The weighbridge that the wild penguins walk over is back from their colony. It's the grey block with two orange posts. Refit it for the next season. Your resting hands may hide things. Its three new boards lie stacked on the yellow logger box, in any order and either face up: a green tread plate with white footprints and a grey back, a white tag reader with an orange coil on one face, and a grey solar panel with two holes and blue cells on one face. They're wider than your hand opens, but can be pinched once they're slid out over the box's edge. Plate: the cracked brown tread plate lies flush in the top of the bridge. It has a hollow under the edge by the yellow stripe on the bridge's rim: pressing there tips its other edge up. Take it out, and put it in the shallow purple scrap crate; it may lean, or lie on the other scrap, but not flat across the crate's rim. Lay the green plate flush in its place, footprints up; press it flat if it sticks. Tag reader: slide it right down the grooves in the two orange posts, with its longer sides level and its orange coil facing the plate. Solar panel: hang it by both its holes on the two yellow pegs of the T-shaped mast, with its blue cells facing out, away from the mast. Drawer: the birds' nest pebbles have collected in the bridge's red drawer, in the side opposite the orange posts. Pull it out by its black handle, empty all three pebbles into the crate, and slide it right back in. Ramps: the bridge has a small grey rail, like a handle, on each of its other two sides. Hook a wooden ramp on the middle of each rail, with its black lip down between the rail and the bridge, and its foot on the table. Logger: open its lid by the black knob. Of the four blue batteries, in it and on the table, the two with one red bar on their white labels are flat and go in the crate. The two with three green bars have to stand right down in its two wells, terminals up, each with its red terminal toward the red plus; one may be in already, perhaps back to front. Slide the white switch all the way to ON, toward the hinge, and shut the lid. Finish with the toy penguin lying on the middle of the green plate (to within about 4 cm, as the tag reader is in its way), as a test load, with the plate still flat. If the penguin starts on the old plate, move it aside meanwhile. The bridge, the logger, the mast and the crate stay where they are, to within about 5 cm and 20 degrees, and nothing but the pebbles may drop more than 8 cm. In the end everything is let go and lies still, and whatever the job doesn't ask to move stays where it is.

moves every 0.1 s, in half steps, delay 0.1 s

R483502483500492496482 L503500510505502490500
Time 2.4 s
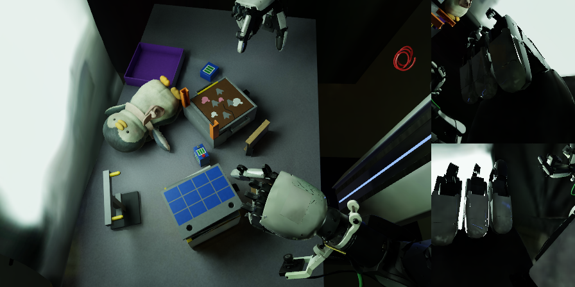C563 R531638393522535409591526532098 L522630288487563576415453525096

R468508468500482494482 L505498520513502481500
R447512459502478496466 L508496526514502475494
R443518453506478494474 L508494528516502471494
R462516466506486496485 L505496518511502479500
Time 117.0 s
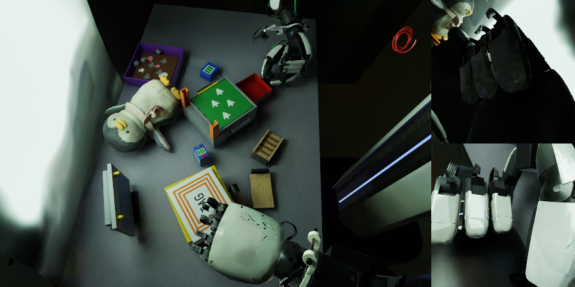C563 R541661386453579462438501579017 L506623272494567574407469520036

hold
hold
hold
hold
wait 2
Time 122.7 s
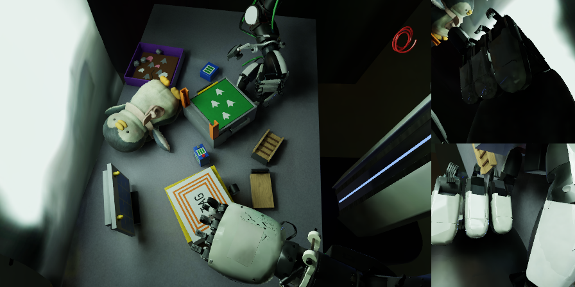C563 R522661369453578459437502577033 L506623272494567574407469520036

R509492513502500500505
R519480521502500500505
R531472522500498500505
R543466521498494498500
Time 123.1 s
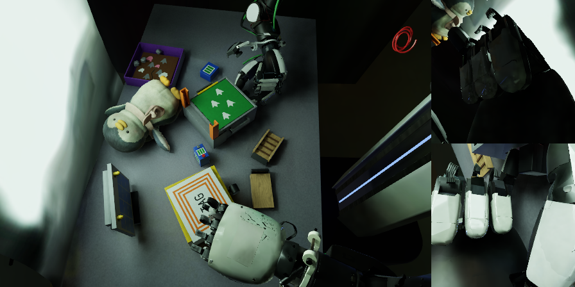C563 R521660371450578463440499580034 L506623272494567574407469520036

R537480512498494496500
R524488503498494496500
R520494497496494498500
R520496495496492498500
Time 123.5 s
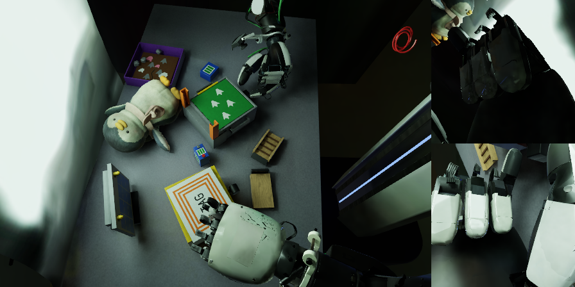C563 R524657374450578463440499580034 L506623272494567574407469520036

R522496495498492496500
R522496495498492496500
R514496495498496498500
R508498500
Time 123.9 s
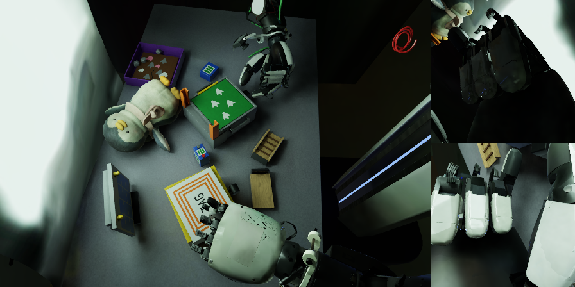C563 R526657373451578462438500579034 L506623272494567574407469520036

R506500500
hold
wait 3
R507484482504492506509
R516466463509486511509
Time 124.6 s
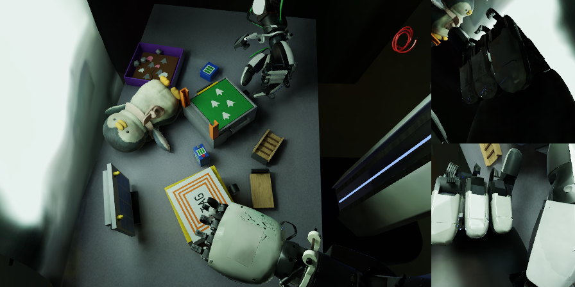C563 R527657373452579462437499578035 L506623272494567574407469520036

R515450443507480520514
R512444435508478526512
R508456431507480522517
R506466430505482518515
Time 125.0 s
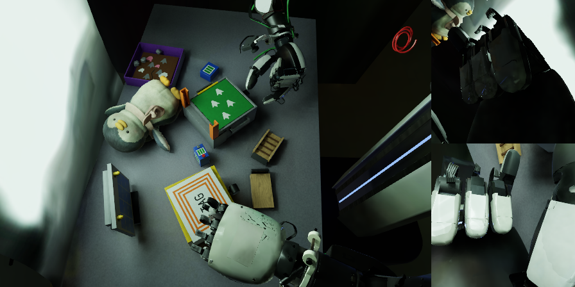C563 R530648362448575459428488568044 L506623272494567574407469520036

R502476434503484514511
R502488430506484504517
R505498422508486496515
R505498418506486496511
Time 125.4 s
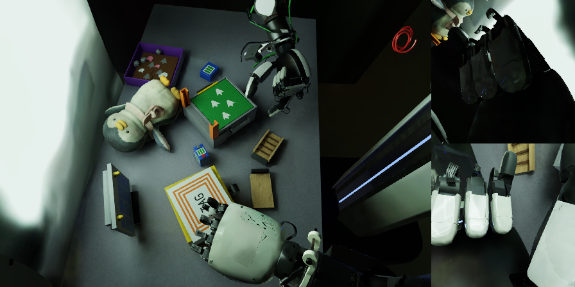C563 R531645350449575458422481560057 L506623272494567574407469520036

R507510419509488485513
R506518428513490479511
R505512446507492488509
R505514456507496486507
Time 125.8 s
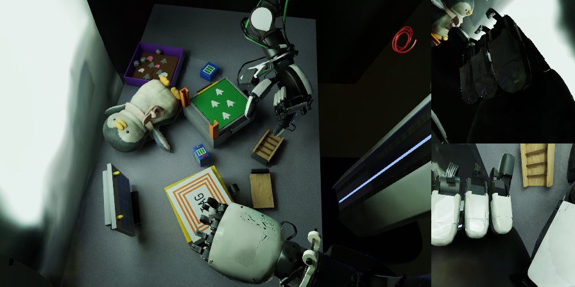C563 R532647338460583462417485554066 L506623272494567574407469520036

R504522464513500477506
R500516470509500483505
R502512470507500486505
R505514476509502485500
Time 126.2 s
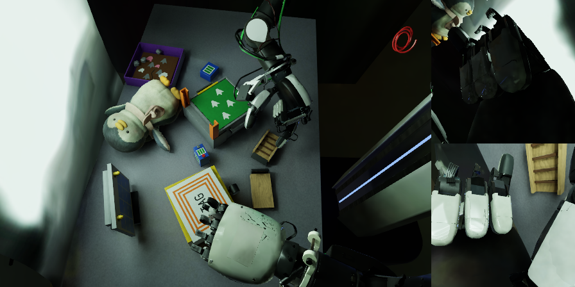C563 R532651332471590469416492554069 L506623272494567574407469520036

R501510478507502488500
R501508480505500490500
R499504486502500494500
R499506488504500494500
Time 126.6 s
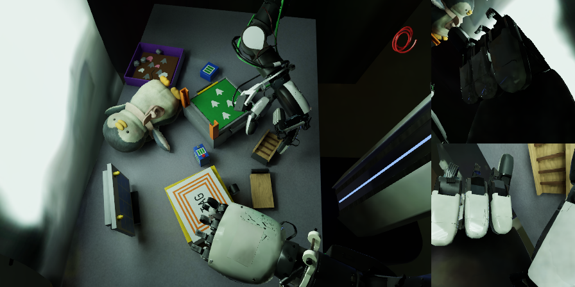C563 R533654330479594474416496555069 L506623272494567574407469520036

R501508488507502490500
R501508484507502488500
R499504486504500494500
R499500490
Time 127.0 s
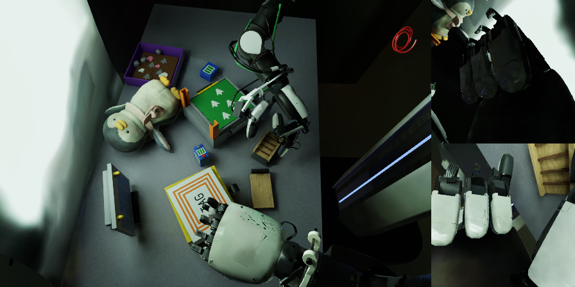C563 R533655328485596479417499556069 L506623272494567574407469520036

R498498494
R498498496
R498498496
R498498496
R498498496
hold
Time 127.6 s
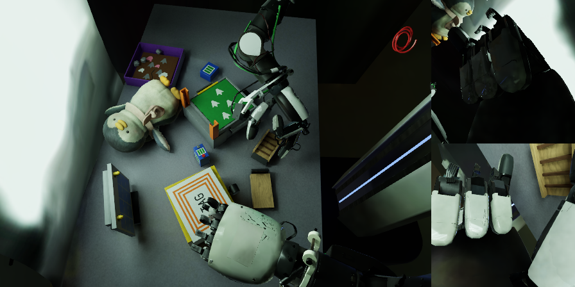C563 R533655327485597479417500555069 L506623272494567574407469520036

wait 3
R500516498
R500532496
R500538496
R502538498
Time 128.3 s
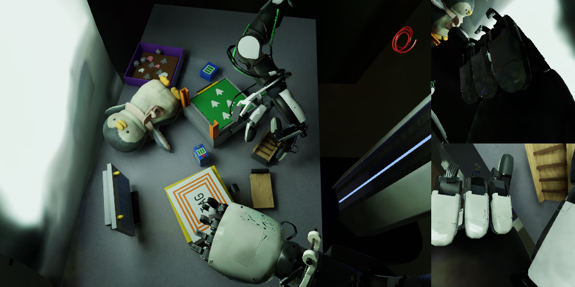C563 R533658327485596478417499555069 L506623272494567574407469520036

R502530496
R502528496
R502520496
R504514498
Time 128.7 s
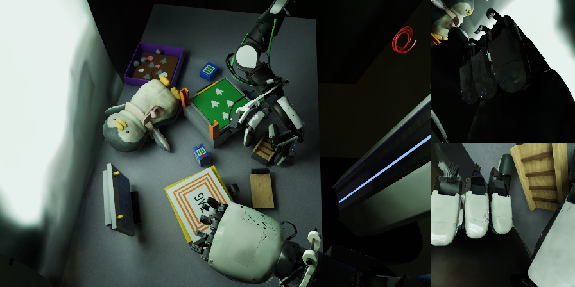C563 R532663326485596479417499555069 L506623272494567574407469520036

R504506500498500498460
R502504502498500498460
R500502502500500498460
R502502502500500500460
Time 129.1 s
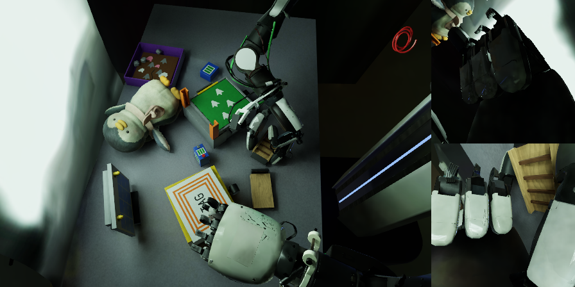C563 R532664326485596478417500555049 L506623272494567574407469520036

R502502500500500500460
R502502502500500498460
R502482502
R502462500
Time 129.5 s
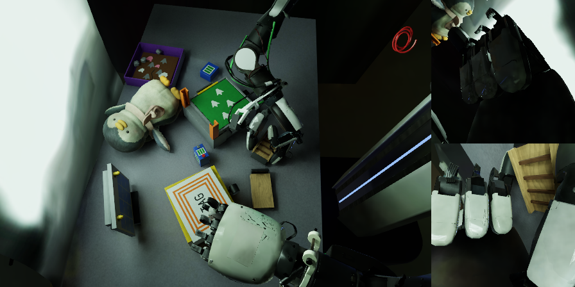C563 R532664326486596478417500555049 L506623272494567574407469520036

R502448500
R496442500
R496464502
R498484504
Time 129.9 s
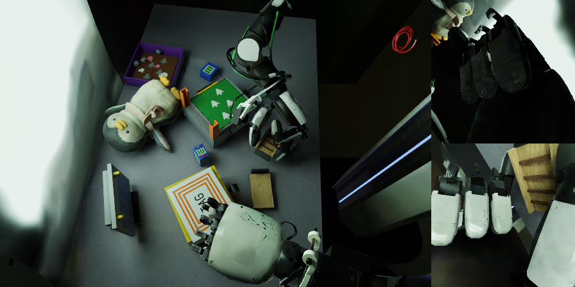C563 R533656325487597478417501555049 L506623272494567574407469520036

R498496504
hold
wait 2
R496496500500510506490
R490494501501520510490
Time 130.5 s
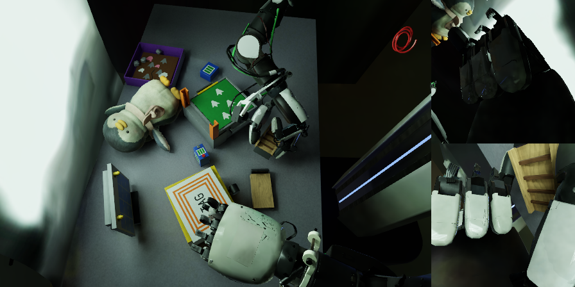C563 R533655326485596478417500556049 L506623272494567574407469520036

R486490503501528514490
R484490505501534516490
R484492507499536516490
R484492507499536516490
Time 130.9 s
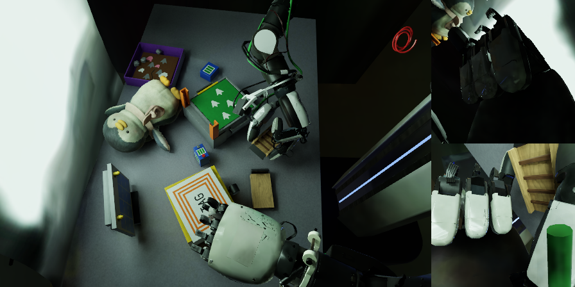C563 R530653325472594482429493570049 L506623272494567574407469520036

R484492507499536516490
R484492505499536516490
R486494505499536516490
R488492505499536518490
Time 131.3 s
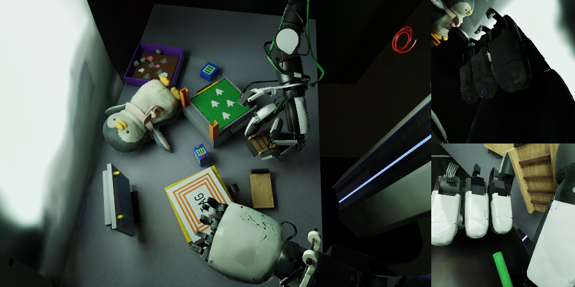C563 R527652326458590490450487586049 L506623272494567574407469520036

R490492505499536516490
R492492504499534516490
R492494506497536514490
R496496504497536512490
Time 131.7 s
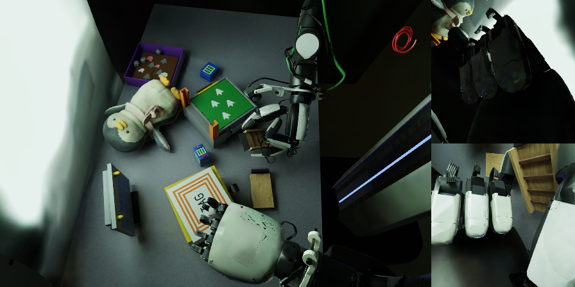C563 R523650328447585502476482595049 L506623272494567574407469520036

R496488496495530522490
R496488496495530522490
R500494500495534514490
R500496500495534512490
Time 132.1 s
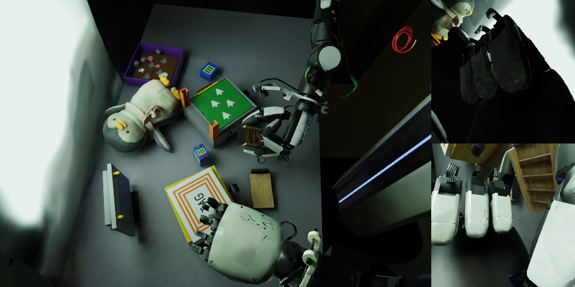C563 R521648330439578514501484599049 L506623272494567574407469520036

R502500502493534510490
R502502502493536508490
R502504504495536508490
R500506506492536506490
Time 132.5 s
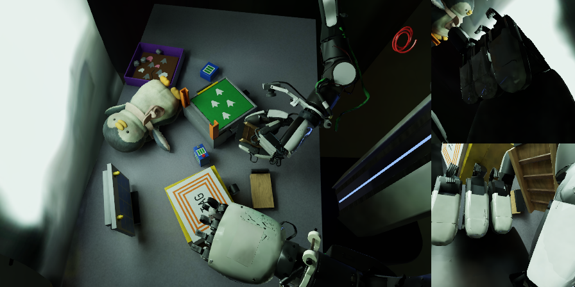C563 R520647331438574526527489596049 L506623272494567574407469520036

R504508508492536506490
R504508508494538506490
R504510508494538506490
R504510506494536506490
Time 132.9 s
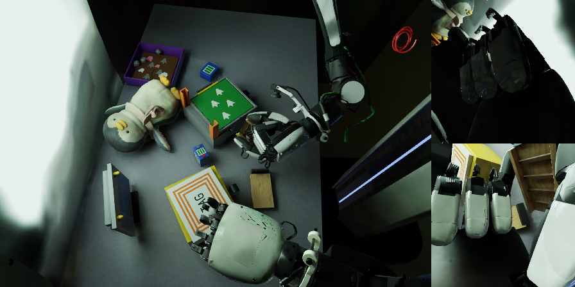C563 R520648334443573538551495586049 L506623272494567574407469520036

R504506502496522504490
R504506502498518502490
R502508508498524504490
R502508508498524504490
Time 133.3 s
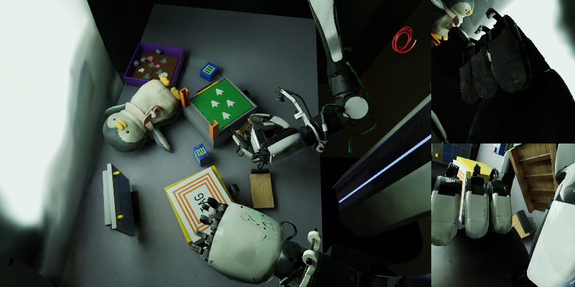C563 R520650336448573546565499576049 L506623272494567574407469520036

R502506504498522504490
R502504504498522504490
R502502500498514504490
R504500498500506502490
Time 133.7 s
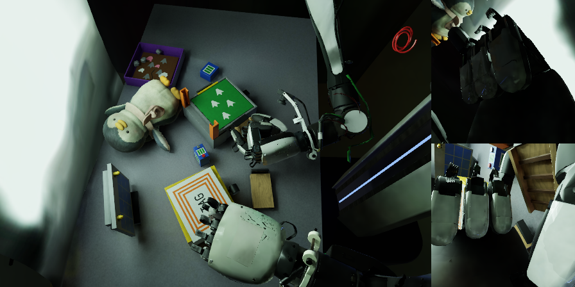C563 R520651338454572552576501565049 L506623272494567574407469520036

R502500496
hold
hold
hold
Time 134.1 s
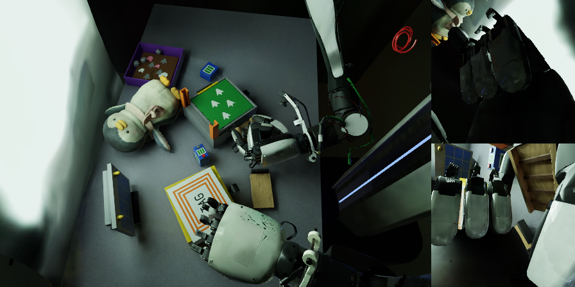C563 R520651338454572553577502564049 L506623272494567574407469520036

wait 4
R500502502
R500504502500500502490
R500506504502500504490
R502506504
R504510504502500504490
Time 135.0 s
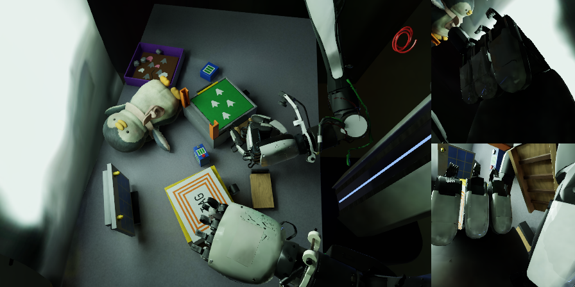C563 R520651338453571553577503564049 L506623272494567574407469520036

R502510502
R502514500
R502516500
R502516500
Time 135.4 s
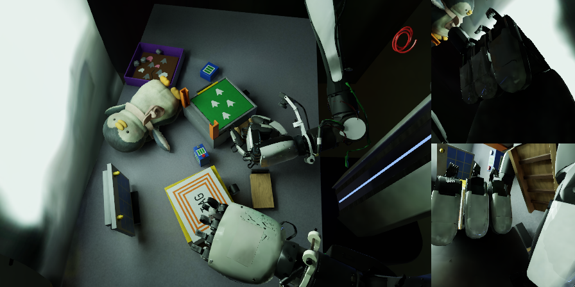C563 R520652338452569554577504563049 L506623272494567574407469520036

R502516500
R502518500
R502516500
R502512500
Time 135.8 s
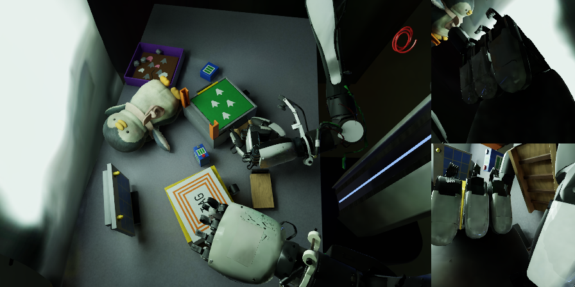C563 R520655339452569554577504563049 L506623272494567574407469520036

R502506498
R502506500
R502506500
R502506500
R504506500
R502506500
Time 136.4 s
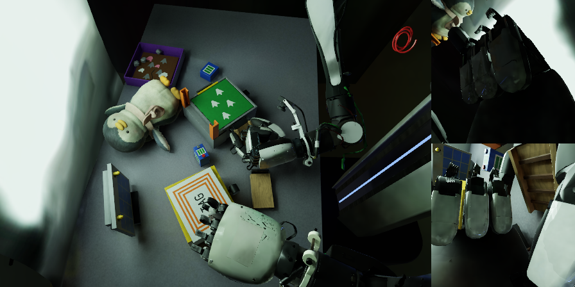C563 R520655338452569554577504563049 L506623272494567574407469520036

R502504500
R502504500
R502504500
R502504500
R502504500
R502504500
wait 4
R502504500498500498490
R502506500496498496490
R502506500496498494490
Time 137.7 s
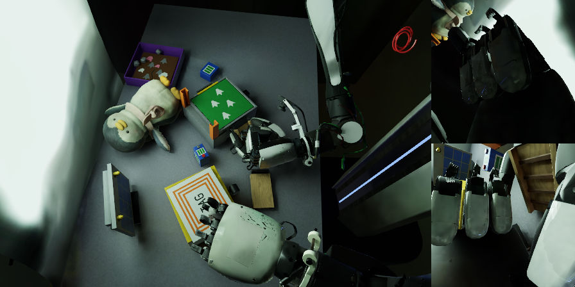C563 R520655338451569554577505563049 L506623272494567574407469520036

R500506502496498494490
R502506502496498496490
R502504502498500496520
R502504502500500498520
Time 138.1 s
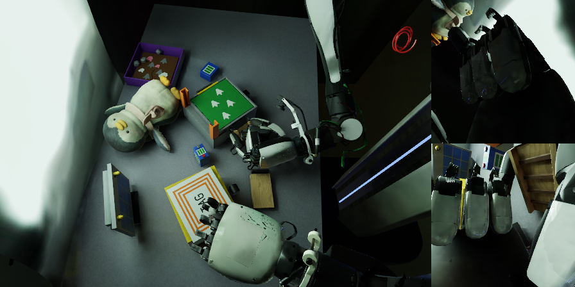C563 R520656338452571551576505565049 L506623272494567574407469520036

R502504502500502498516
R496492502502502502510
R492484498500500506507
R494486498500500506506
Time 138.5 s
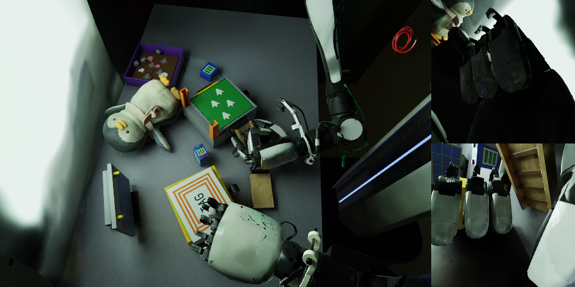C563 R521659339455573551576502565057 L506623272494567574407469520036

R496490500500500504505
R496494500
R502480496
R505464492
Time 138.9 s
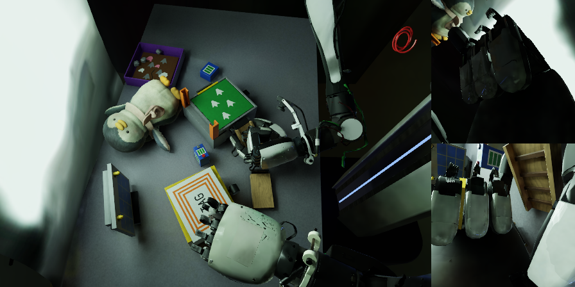C563 R521657338454572551576503565059 L506623272494567574407469520036

R509456489
R508454494
R506474498
R502492500
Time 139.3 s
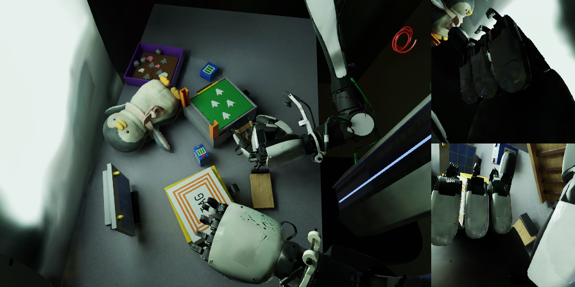C563 R522649336453572550576504565059 L506623272494567574407469520036

R500502504
R500502504
R500502504
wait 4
R493482518504490498500
R486464537508480496500
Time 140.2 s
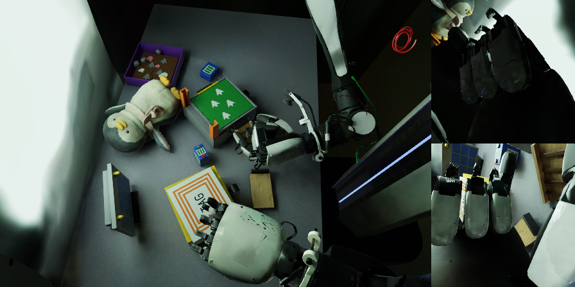C563 R522648336452572550575503566059 L506623272494567574407469520036

R479462551495482486505
R475464556483488479505
R477470546476494475506
R480480537472498476505
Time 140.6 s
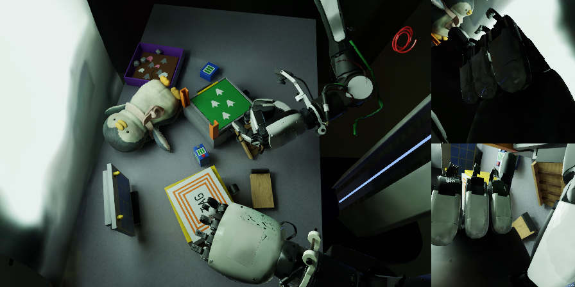C563 R520642343456581540567500575060 L506623272494567574407469520036

R484486529470502476505
R486486527473502478505
R485484523471502478505 L515518515496496498508
R485484519469504478505 L532536532490490495508
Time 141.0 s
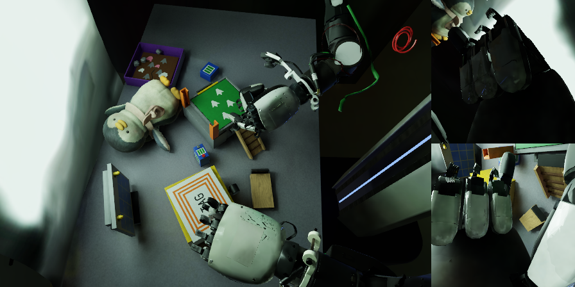C563 R518640347472594521567504574061 L506624272493568573407469520037

R485484517473504482505 L549546549491488489514
R487486515479504485500 L553546553493488486512
R491490511481502487500 L547540547493488488510
R491490509479502485500 L545542547493490486514
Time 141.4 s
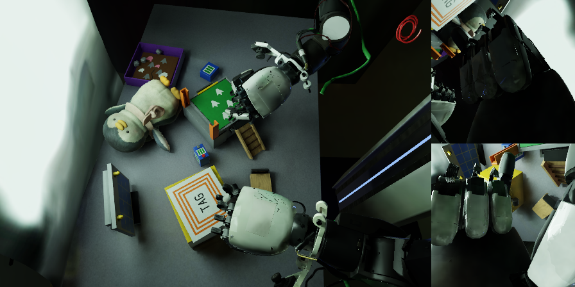C563 R516638349485599503569508571063 L514632279490576564405474516044

R491488509477504485500 L549548551493492484513
R487486511479504487500 L549548553495492482510
R485486511479504487505 L547550553493492482515
R485486511479506487505 L543552553491492483513
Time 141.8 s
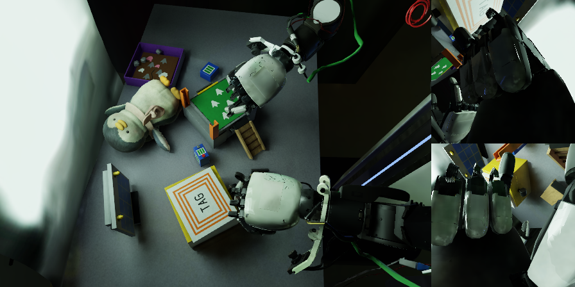C563 R516636349496599488571512569063 L521641285493583556402484512053

R485486511479504487500 L544554555493492480511
R485484511475504484500 L534560556491486483509
R483480511471506482500 L521566553485482485508
R485484513481506489500 L515548545495486488507
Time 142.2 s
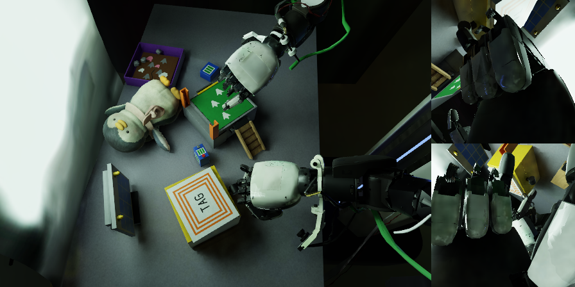C563 R515634349507595470575515565064 L527651292497590544400494505061

R483484515481504489500 L510538537498488492506
R487480509473504482500 L501532516486488495505
R481474513471504480505 L499522512492490497500
R477472515469506480505 L503512516
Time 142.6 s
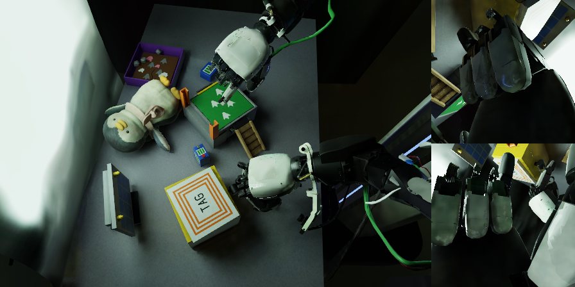C563 R513630350517587455578516561064 L528658297498593537400499497063

R479470515469508480505 L500504506
R477472517471504482505
R479470517469504480505
R479470517469506480500
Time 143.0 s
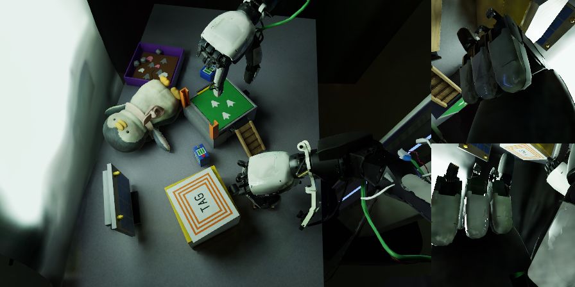C563 R510625352529571436583515554066 L529659298499593538400500497063

R479468515467506478505
R481466513464506476500
R479466517468506476500
R477466519471506478500
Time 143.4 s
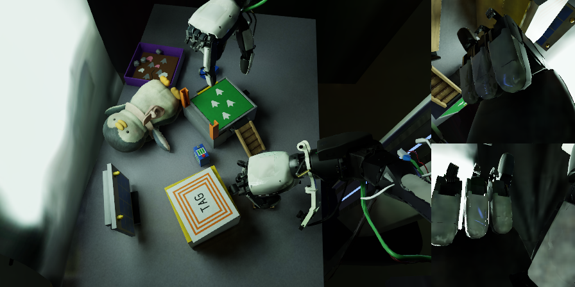C563 R508618353536548420587513547067 L529659298499593538400500496063

R475470522473504482500
R477468519471504478500
R477468519470504476500
R477472519473504478500
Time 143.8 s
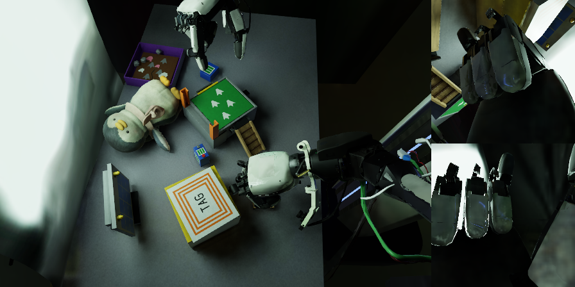C563 R503611358539524411591508542067 L529659298499593538400500496063

R485484511483502487500
R487488509487500489500
R490484507485500487500
R489486509485502489500
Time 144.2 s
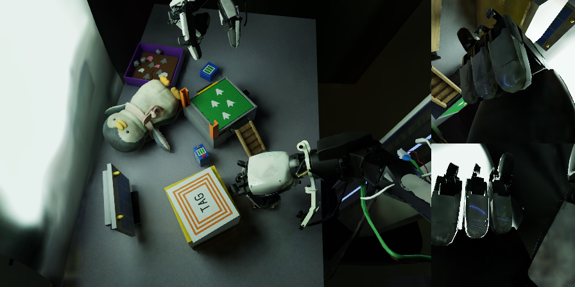C563 R501606360539506408592503539067 L529659298499593538400500496063

R491490509487502491500
R490490507489500491500
R492490504492500493500
R492492504492500493500
